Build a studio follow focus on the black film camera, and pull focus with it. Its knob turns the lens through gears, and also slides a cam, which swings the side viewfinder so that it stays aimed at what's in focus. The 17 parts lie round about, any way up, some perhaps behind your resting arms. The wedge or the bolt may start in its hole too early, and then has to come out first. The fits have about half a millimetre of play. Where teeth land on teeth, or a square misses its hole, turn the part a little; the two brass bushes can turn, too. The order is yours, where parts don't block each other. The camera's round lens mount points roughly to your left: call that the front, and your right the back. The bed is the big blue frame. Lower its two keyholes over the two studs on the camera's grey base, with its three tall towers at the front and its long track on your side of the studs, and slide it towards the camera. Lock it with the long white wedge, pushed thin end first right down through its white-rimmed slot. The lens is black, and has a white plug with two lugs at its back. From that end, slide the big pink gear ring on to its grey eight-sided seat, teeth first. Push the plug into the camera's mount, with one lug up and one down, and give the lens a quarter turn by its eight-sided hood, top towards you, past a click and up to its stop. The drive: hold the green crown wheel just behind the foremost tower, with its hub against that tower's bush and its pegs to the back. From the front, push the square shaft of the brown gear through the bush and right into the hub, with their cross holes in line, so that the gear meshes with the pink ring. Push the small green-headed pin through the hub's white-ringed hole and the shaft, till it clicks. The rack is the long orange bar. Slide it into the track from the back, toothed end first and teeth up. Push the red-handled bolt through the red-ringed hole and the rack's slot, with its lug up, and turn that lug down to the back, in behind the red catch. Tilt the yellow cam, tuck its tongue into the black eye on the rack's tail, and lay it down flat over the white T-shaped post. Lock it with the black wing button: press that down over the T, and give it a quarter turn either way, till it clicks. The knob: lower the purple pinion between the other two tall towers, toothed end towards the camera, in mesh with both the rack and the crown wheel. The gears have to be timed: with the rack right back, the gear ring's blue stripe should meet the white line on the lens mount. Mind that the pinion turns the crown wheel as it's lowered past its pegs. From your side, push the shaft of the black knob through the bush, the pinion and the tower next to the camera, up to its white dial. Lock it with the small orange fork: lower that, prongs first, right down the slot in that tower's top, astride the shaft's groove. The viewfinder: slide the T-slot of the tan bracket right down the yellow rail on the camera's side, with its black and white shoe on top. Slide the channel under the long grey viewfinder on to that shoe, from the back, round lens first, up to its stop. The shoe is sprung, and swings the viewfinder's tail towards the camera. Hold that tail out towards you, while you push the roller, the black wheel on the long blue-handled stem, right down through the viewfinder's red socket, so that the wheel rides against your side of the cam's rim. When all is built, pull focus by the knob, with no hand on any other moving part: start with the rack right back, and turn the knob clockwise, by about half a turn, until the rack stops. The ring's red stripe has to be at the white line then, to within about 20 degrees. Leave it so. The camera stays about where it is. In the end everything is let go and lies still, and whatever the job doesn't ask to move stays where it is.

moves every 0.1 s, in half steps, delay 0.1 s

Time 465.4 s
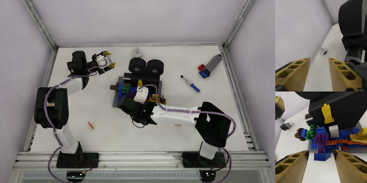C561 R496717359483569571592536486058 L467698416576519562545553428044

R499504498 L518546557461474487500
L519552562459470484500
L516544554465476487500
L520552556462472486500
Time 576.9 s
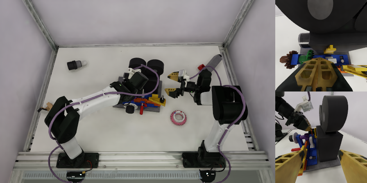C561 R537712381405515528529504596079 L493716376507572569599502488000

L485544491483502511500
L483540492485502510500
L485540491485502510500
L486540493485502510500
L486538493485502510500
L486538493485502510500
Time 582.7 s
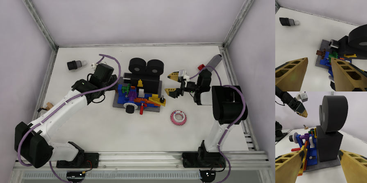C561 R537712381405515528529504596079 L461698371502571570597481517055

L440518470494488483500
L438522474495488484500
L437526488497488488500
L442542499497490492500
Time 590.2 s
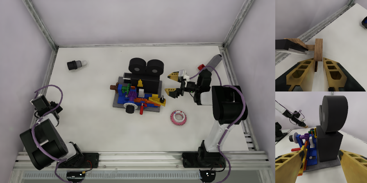C561 R537712381405515528529504596079 L380737356457569558569483570017

L504476495
L508496487
L510504486
L507502488
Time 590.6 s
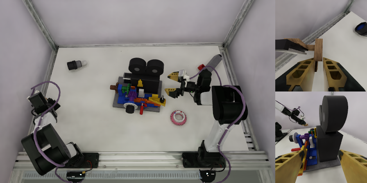C561 R537712381405515528529504596079 L379732357457568560569483570017

L506498491
L506498491
L506498494
L504498495
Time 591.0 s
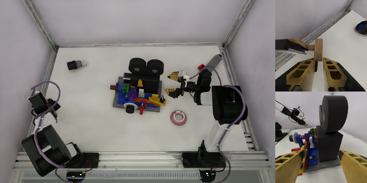C561 R537712381405515528529504596079 L380732356457568559569483570017

L502502496
hold
hold
hold
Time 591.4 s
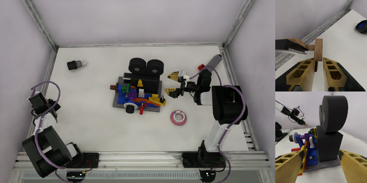C561 R537712381405515528529504596079 L380732355457569558569483570017

hold
L510508493497496492490
L521514484495492484490
L531520478492490477490
L536524474489488472490
L551516476489488464490
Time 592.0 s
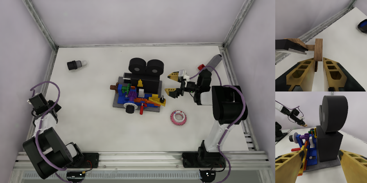C561 R537712381405515528529504596079 L383734353460573555565480574017

L566506481490486459490
L580496484491486453490
L585496480492484451490
L586502475490482447490
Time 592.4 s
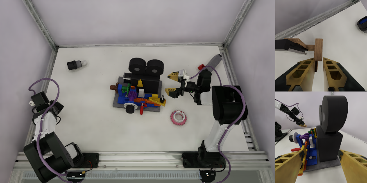C561 R537712381405515528529504596079 L391732351470581551555471578017

L590508470486482445490
L590506470486482445490
L591504472487484444490
L589502471487484444490
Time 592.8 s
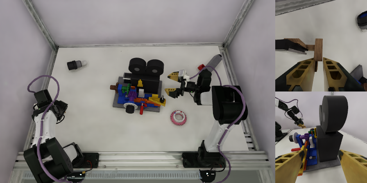C561 R537712381405515528529504596079 L404731348486587547540462583017

L590500473487484444490
L591500474485484443490
L592498473485484443490
L591496472486484442490
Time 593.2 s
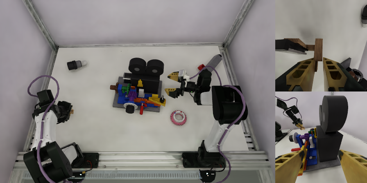C561 R537712381405515528529504596079 L416729346505590544522456587017

L591496472486484442490
L591496472486484442490
L595500469483484442490
L594504465482484440490
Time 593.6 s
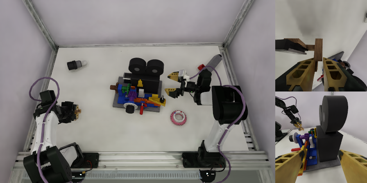C561 R537712381405515528529504596079 L427726345523587544503454589017

L596510461480484439490
L594514458477484439490
L595514460476484437490
L588510467482486443490
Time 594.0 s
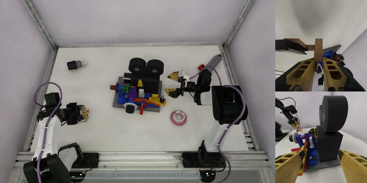C561 R537712381405515528529504596079 L439723343541580544484459590017

L584508474487490447490
L565522482494496461490
L546536487499500472490
L531538489498502482490
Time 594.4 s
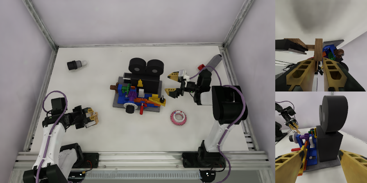C561 R537712381405515528529504596079 L450723340554572544472467590017

L522536490497504488490
L518530491497506492490
L516532485495506492490
L516536480491506494490
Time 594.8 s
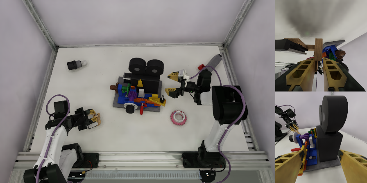C561 R537712381405515528529504596079 L451726340556569545470466589017

L517536479490506492490
L516532480491506494490
L516532477488506493490
L516532477488506493490
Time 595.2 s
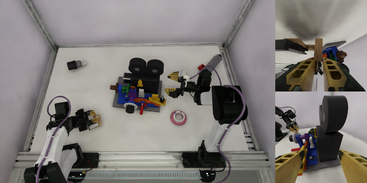C561 R537712381405515528529504596079 L451729339557569545469467589017

L515532476488506493490
L516528477488506493490
L516524477490506492490
L516522480491506494490
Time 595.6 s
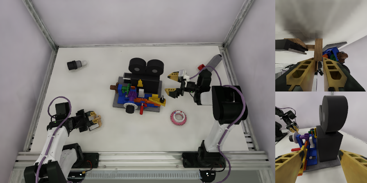C561 R537712381405515528529504596079 L451730339557570544469468590017

L516522480491506494490
L516522480491506494490
L515522479491506494490
L512518482492504495490
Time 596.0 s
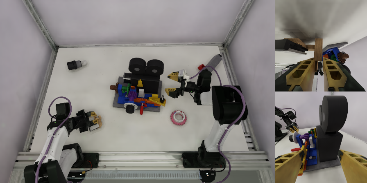C561 R537712381405515528529504596079 L452731338558570543470470590017

L510510489495502496490
L507504496
L501502497
hold
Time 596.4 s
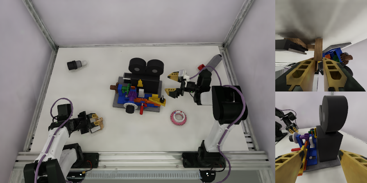C561 R537712381405515528529504596079 L453732336560569540471472592017

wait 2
R507502507493506497500 L499502498498500501514
R514506515486512497500 L499502498498500501514
R520508520478518495500 L499502498498500501512
R525504527475520495500
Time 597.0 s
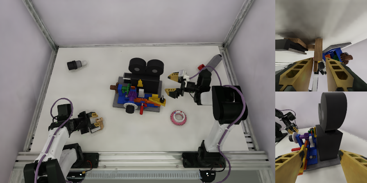C561 R538713382406516529531508595079 L453732336560569540471472592030

R539480539476528492500 L500500478494506499500
R553456549480534491500 L502498458490512499500
R553448544485532491500 L504496455489514498500
R561444539482534490494 L488476460496514501500
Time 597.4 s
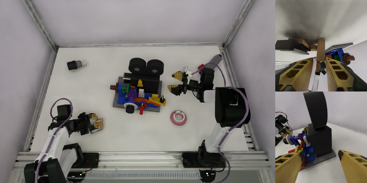C561 R544712387411523539543517589079 L453733334561570537472476593030

R570446534475538490494 L471454471504510502500
R578442525472542490494 L461440495517512511500
R581436514471544488500 L463442505524516518500
R559454502475532490500 L479458504520518516500
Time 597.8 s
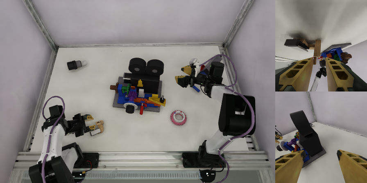C561 R555704392421531552559521578073 L448729332559571538473474593030

R556458490473532491500 L486466504521524517500
R560460482470534491500 L490468507522530524500
R552462481476530492500 L491470508521526522500
R556448473477532491500 L488470510522528524500
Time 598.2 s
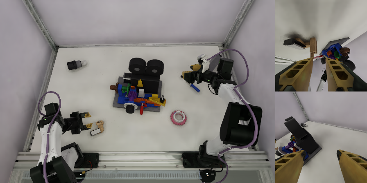C561 R564698392431541560572527564072 L446724333558571540485462591030

R556446461477532491500 L487474509520528527500
R551452462478530493500 L487476509519526526500
R542450466478532493500 L486474511522530531500
R531454470476536492500 L486472511525534534500
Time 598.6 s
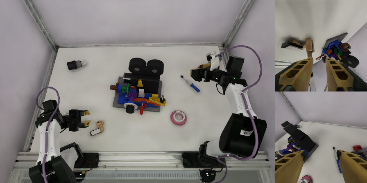C561 R573691388443549566582528550072 L444722334556572541498452588030

R493478478468530492500 L485468514526536536500
R459498484464522492500 L484470513526534536500
R435514488463512495500 L485476510523530532500
R428522485464510492500 L487478509522528531500
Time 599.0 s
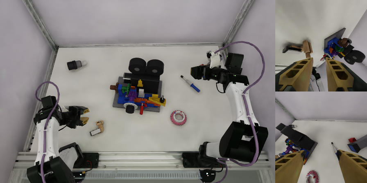C561 R571689386453561564588530537072 L443719336553574542516443580030

R434528486465512490500 L487476509522528531500
R431534485464512488500 L486472511522530531500
R430534481466512484500 L484470513523530532500
R434532476469512482500 L485470514523530532500
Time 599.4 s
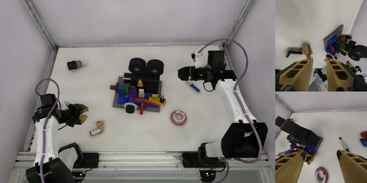C561 R557693383455572553589531533072 L441717337551575543531437571030

R437526472473512480500 L486472511523528532500
R439522468476512478500 L486472511522528531500
R442520466479512475500 L484474513522528531500
R449518466482512476500 L487474513521526529500
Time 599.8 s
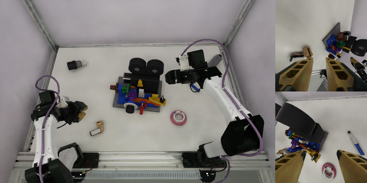C561 R543698378462582542592526530072 L440714339548575545546435560030

R466512474486512478500 L488478510517522527500
R477508479490512480500 L489478509516520525500
R484504482494512483500 L488478510515518523500
R484502479496510483500 L488478510514518522500
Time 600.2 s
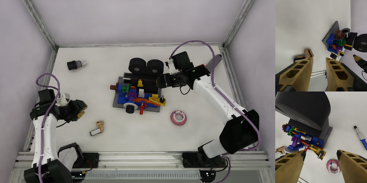C561 R535700373470588537594520528072 L439713340547576546556435551030

R486500483497508485500 L488480508513516520500
R490498488498508487500 L490482507512514518500
R492498491498506489500 L490482507511512517500
R492496491498506489500 L490482507511510517500
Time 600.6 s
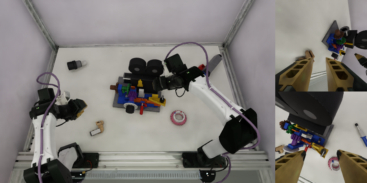C561 R532701370475590535595516527072 L438712340546576546561435545030

R492496491498506489500 L488480508511510517500
R491496489498504489500 L488482508511510517500
R495496492499504491500 L490482507508508516500
R499496496500506493500 L490484507507506515500
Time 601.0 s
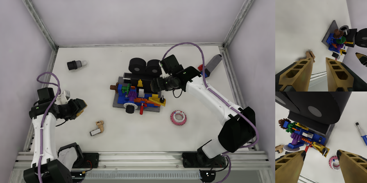C561 R530702369478591534595513527072 L438712341546576547564436541030

R503496498501506494500 L492484505506504513500
R503494501501506494500 L492484505505504511500
R502494499501504494500 L492486505505504511500
R502494499 L493488504504504509500
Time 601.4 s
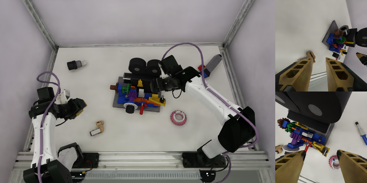C561 R530702369479591535596512526072 L437711341544576548566437540030

R502496499 L496496501502502506500
hold
hold
hold
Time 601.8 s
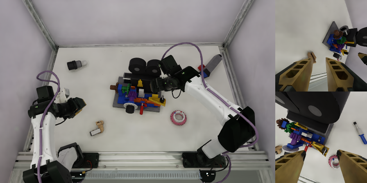C561 R530701369481592535596510525072 L436710341542577548569438538030

hold
R479500478501500490500 L497490507509510506500
R458502458502500477500 L496482512517518515500
R458504453501500476500 L494480513518520517500
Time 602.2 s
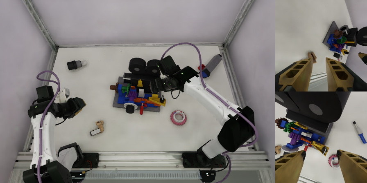C561 R528701367484592536596507526072 L436709342542577548571439536030

R466504451506502472500 L494482513518520517500
R476500451512506471500 L493484512519522519500
R468496444515504469500 L494484513519524519500
R465488442519500471500 L494482513520524520500
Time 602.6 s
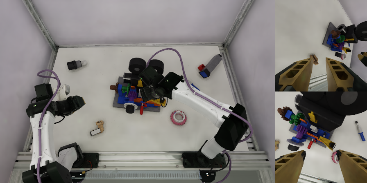C561 R518701357494592538595494530072 L434707344540576551579443522030

R473486444523500473500 L493480514520524520500
R477482443526500474500 L493480514521524522500
R494488466520502480500 L495486510515518516500
R489484469523502485500 L495488510514518515500
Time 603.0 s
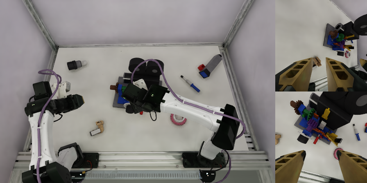C561 R508698346500588547592481535072 L433704346539575554586450508030

R484482468526500488500 L496488512515520516500
R469476453528494489500 L494484513519522519500
R476480463523494492500 L495486510516518514500
R474490481521498499500 L496486512516516514500
